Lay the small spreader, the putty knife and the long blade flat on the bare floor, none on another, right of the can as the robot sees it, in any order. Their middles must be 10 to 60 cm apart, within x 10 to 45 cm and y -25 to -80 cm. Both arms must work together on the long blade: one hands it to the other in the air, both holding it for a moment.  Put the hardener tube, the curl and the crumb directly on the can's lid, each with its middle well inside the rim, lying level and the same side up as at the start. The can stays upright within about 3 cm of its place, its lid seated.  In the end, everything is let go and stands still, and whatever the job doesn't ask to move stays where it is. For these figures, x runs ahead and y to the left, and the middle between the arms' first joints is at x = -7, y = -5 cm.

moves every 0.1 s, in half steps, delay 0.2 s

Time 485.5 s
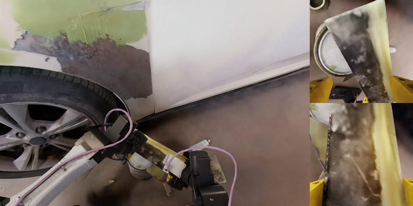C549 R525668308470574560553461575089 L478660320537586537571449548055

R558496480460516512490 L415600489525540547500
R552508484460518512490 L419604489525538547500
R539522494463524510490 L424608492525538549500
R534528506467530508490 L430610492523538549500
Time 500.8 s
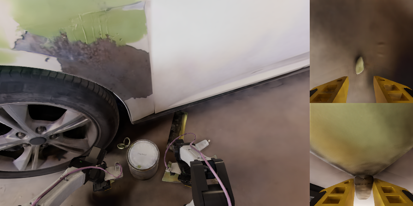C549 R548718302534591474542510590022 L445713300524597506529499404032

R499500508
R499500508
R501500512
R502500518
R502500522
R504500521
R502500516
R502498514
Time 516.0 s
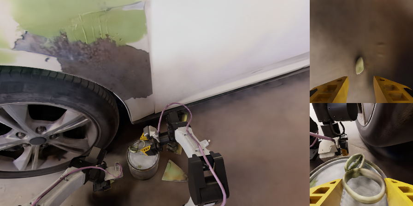C549 R483676331408537489489503599052 L445713300524597506529499404032

R502504504
R500506502
R500506500
hold
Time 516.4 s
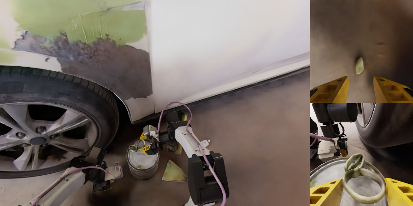C549 R483675331408537489488502599052 L445713300524597506529499404032

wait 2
R504512500 L502504500
R508520503500502500500 L504510500
R508524501 L508524503500502500500
R508526499 L512538503498504500500
R506522497 L512546501
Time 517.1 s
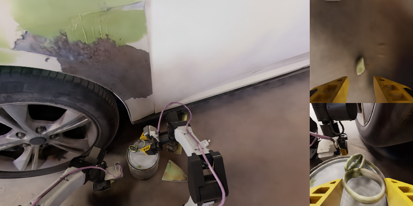C549 R483676332408537488488502599052 L446713301524597507528500404032

R504516496 L510546499496504500500
R502512496 L510534501
R502510496 L508528501
R502510496500502500514 L506520497
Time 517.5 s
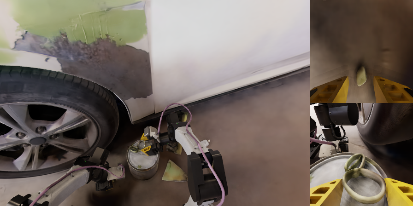C549 R484678332408537489489502599052 L447718302524597506526499403032

R502510496498502500509 L503516494
R502506496 L501514490
L499514488
L500514486
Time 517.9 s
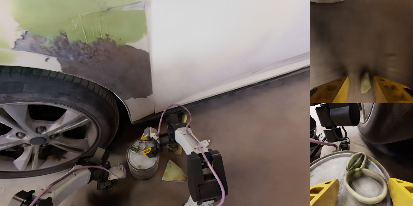C549 R484679331408537489489502599062 L448719303525596508525501403032

L500514486494500501500
L499510488
L499510488
L499510488
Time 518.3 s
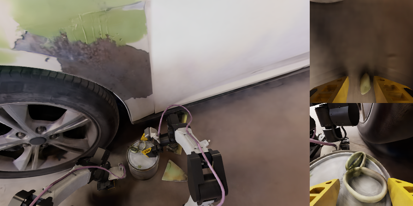C549 R484680332408537489489503599062 L448719303525596508526501403032

R500488500 L499510488496500502476
R500480500 L499510488496500502476
R502456500 L495510491496498502488
R504432502502502500500 L493510493
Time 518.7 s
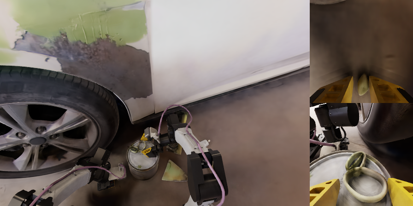C549 R484680331408537489490503599062 L449719303526596507525500403013

R519434508496516498500 L491496493
R535448512490528495500 L489484491
R545474511483536494500 L485454490498492502504
R547500513477538491500 L485424490500488500500
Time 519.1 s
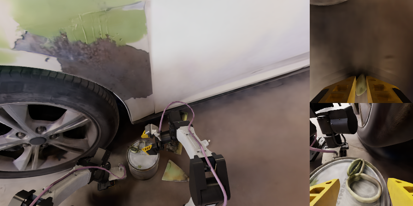C549 R487671332407536494495504600062 L449719302526596506525500403013

R538514516479534490500 L486414500502484500500
R538516520481534490500 L494410503500474498500
R540512522483536490500 L496412496496464500500
R538510520485534490500 L499422494494464499500
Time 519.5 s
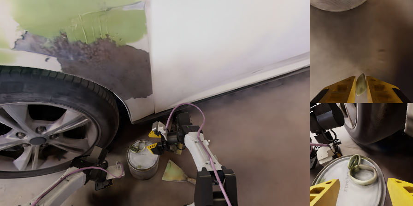C549 R493671333408539506513516598062 L448709303527596510531501405013

R540510522485536488500 L508418501496458502500
R542512523485536488500 L517420508496456502500
R540514522487534489500 L519426510496458504500
R540516522487536491500 L522426519498454504500
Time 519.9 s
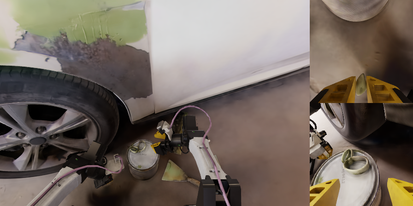C549 R499672334411543518530524592062 L451697303527596512546498411013

R542516523485536490500 L528430523495450506500
R540516522487534491500 L528436523497452506500
R544514525487536489500 L533438530499450506500
R544518523485538488500 L535438532499448508500
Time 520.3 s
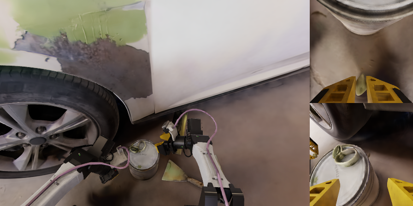C549 R505674336416547528546532583062 L458686306524596515561497421013

R542516523487536489500 L535442532499452508500
R548518523485538488500 L538442536501450506500
R552520526485540488500 L540444535501448508500
R546518523487534489500 L531454530501454506500
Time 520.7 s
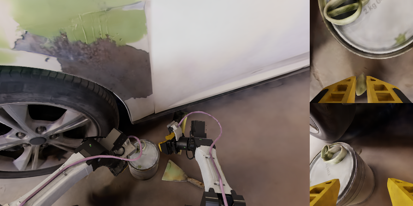C549 R511677337423553537560538571062 L466678310519596518576497435013

R548520521485538486500 L535458532503452506500
R554522522483542486500 L533460530503450506500
R562526523481550486500 L533476530503456506500
R568528525479552486500 L525498527505460507500
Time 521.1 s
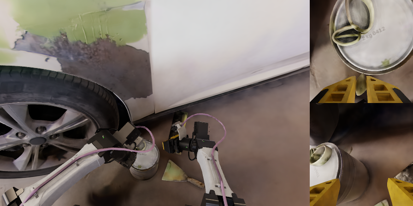C549 R517680339432560543572542555062 L475672314514597520587497451013

R569530528478554483500 L502518518503470506500
R571530528478554483500 L494520515505480507500
R571532528478554483500 L492516515508488505500
R573532528478554483500 L493512513508492505500
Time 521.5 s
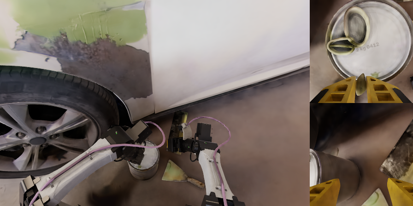C549 R524684340445568548583544533062 L479673316510597520593498463013

R573536528476556483500 L495504513510496503500
R575534528476556483500 L495498513510496503500
R577530531476556483500 L495496513508498503500
R579524533478556483500 L495494511508498503500
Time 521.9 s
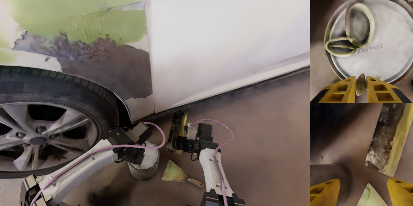C549 R534691341462579549591542501062 L479676316509598520594498465013

R579522533478556481500 L495494511508498503500
R579524529478554481500 L495494510508498503500
R580524527476554481500 L495494508506498503500
R580526527476554481500 L498496504
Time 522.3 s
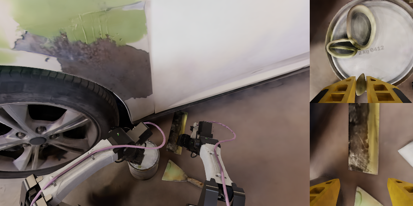C549 R542696344478587545589536473062 L479676317508597522594500466013

R578524525476556481500 L498496502
R578526523476556481500 L500496500
R580524521474556481500
R580524521474554481500
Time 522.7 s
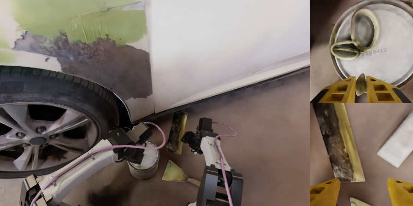C549 R551701346492593536581527447062 L478676318507597524594502467013

R576524518474552481500
R569520514478546481500
R559518509480540484500
R546510505486528484500
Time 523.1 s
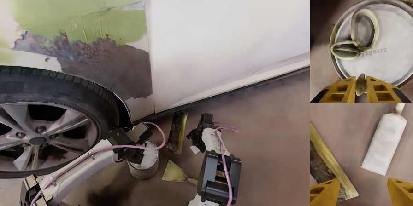C549 R560705349503597523566516427062 L478676318507597524594502467013

R542506507488522485500
R538506506488518485500
R539506508487518487500
R539510508487518487500
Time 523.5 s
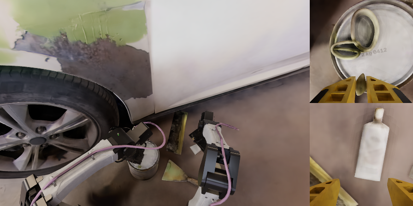C549 R564707349508598517557509418062 L478676318507597524594502467013

R538510506487518487500
R538508506489518487500
R534506504489514487500
R530504503491510487500
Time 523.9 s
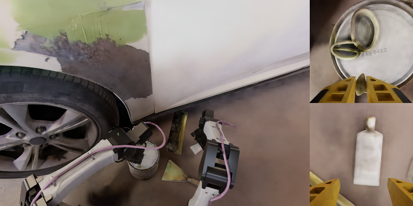C549 R567708350510599512550505414062 L478675318507597524594501467013

R524502503493506487500
R522502504495502487500
R520502504495502487500
R519502506495500487500
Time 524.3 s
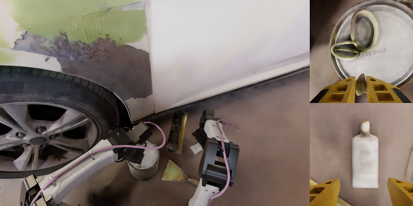C549 R568709350511599509547503412062 L478675318507597524594501467013

R518502504497500490500
R512500503499500494500
R506498501
hold
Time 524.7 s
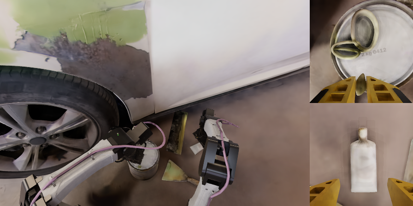C549 R570709351515599508546500411062 L478675318507597524594501467013

hold
hold
hold
R502508502 L504508500
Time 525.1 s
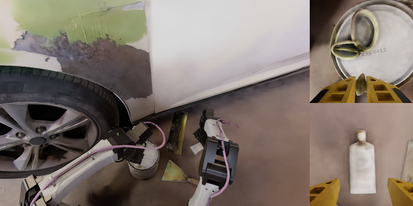C549 R570709351516598508546499411062 L478675318507597524594501467013

R504516504 L506516501
R509532507 L508528501
R515546512 L508540501
R519552512 L504542500
R517554510 L502534502
R511544505 L504522504
